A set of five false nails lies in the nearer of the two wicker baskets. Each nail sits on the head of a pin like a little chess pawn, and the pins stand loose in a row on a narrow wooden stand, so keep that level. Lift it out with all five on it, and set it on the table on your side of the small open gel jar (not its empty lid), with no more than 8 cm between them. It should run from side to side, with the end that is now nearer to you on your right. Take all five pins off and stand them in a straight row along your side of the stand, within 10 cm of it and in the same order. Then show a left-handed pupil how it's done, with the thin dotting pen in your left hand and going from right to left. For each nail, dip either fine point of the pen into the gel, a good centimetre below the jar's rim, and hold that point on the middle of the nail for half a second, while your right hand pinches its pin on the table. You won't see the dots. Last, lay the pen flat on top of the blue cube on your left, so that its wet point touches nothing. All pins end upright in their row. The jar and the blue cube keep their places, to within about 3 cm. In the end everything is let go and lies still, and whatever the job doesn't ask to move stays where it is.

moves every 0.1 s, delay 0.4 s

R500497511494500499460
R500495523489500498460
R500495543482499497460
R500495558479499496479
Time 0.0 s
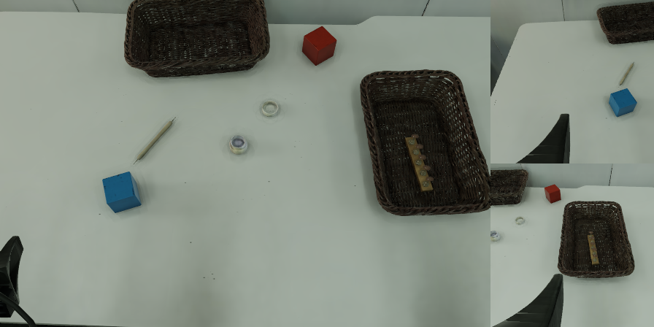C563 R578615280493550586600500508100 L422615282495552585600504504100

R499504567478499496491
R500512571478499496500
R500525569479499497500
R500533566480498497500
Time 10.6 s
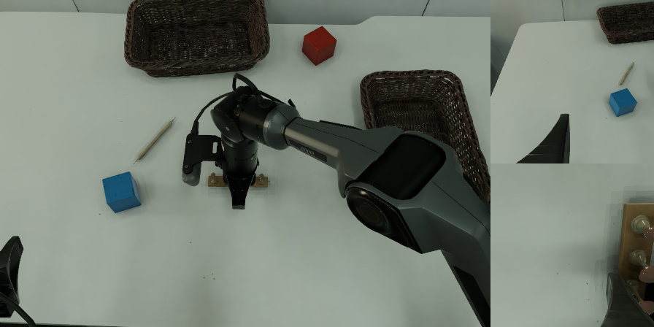C563 R493687331496600500500500600019 L422615282495552585600504504100

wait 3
R498501503501501501500
R496503504502500502500
R496503504
R497505503
R499507502
R500509501
R500511501
R501513501
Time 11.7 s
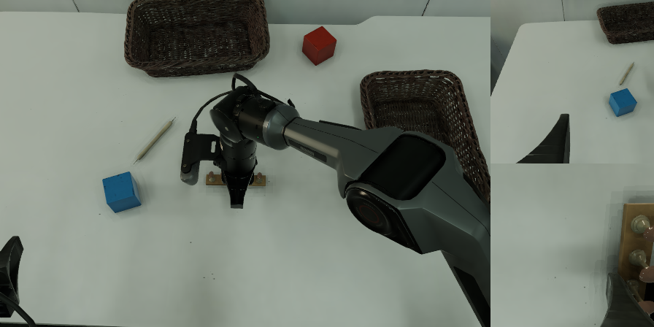C563 R492686332494600501500499600019 L422615282495552585600504504100

R501513500
R501513500
R501513500
R502513500
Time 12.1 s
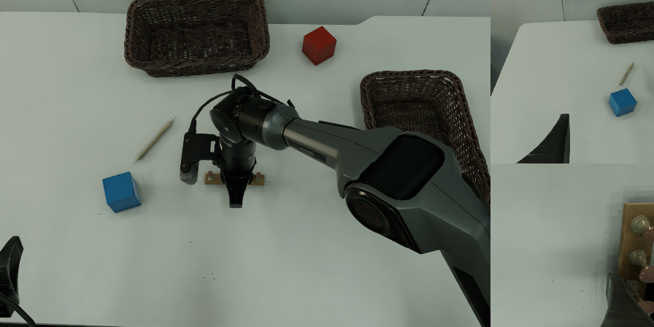C563 R491687332494600502500498600019 L422615282495552585600504504100

R502513500
R504513498499501498500
R506512496498501497500
R506512497498500497500
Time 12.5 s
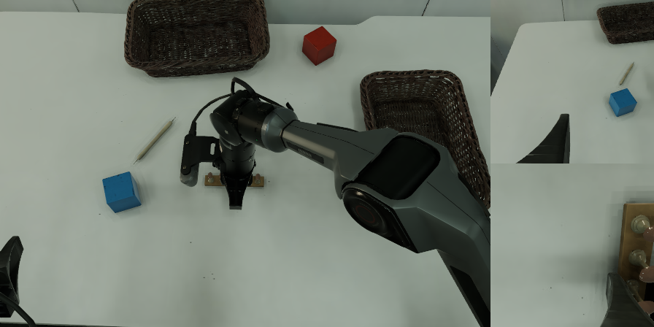C563 R491689333494600502500498600019 L422615282495552585600504504100

R506512497498500498500
R506512497498500498500
R506512497498500498500
R506512497498500498500
R506512497498500498500
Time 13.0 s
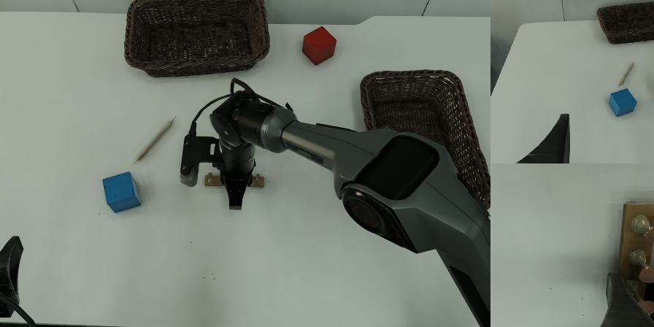C563 R491689333494600502500498600019 L422615282495552585600504504100

R500500500500500500500
R500500500
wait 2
R501501500500500500514 L501500513498500500460
R501501500500500500513 L502499526496500499460
R500501500500500500508 L505503546493502499460
L508507560492503499462
R500487499 L503509567493502502475
R500472500 L496509568495500505491
R500461500501500501500 L487510571498499510500
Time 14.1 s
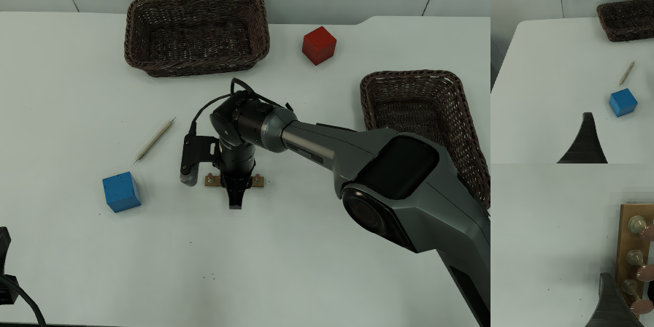C563 R491689333494600503500497600031 L423615288495556582600504503053

R498451501 L481510575500498513500
R499459501505503505500 L486510579502502514500
R503473499507505507500 L494509581504506513500
R511482497512511512500 L508515578504512510500
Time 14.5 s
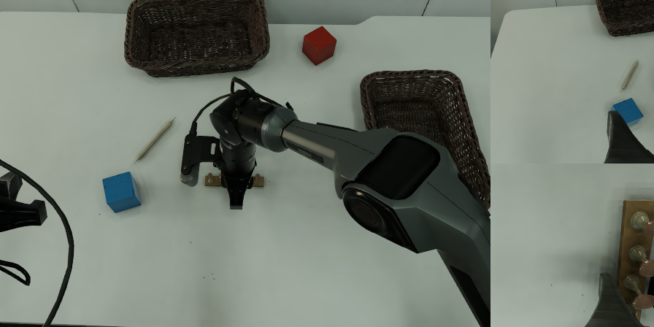C563 R492686332495600501500499600031 L423620309494565576600508501029

R516483500518515518500 L519522575503516507500
R519480501521519526500 L530534565500520503500
R518478501521520531500 L537542556497522499500
R518480500518521536500 L541553541494522495500
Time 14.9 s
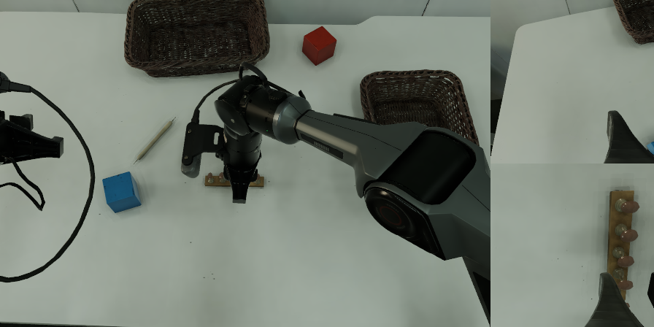C563 R495678331491599506505494600031 L419627334487564576597524496029

R518483500515520538500 L543559529491521493500
R519489499509520538500 L543564514487520491500
R518494497504520539500 L542567504485519489500
R513493497501517535500 L539564496485516489500
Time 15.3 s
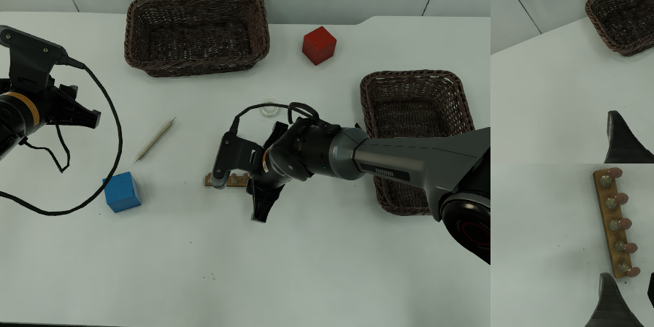C563 R503676327469590530529479593031 L429641353503567574593524474029

R509491499500514530500 L537561492487513489500
R501491502500508519500 L525549496492507493500
R494491504501503510500 L516540502497504496500
R493492504502500504500 L506525501499502498500
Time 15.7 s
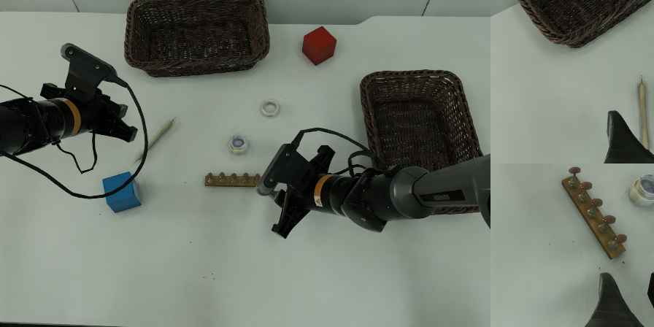C563 R511677325447572545556491582031 L443664355526576559587509451029

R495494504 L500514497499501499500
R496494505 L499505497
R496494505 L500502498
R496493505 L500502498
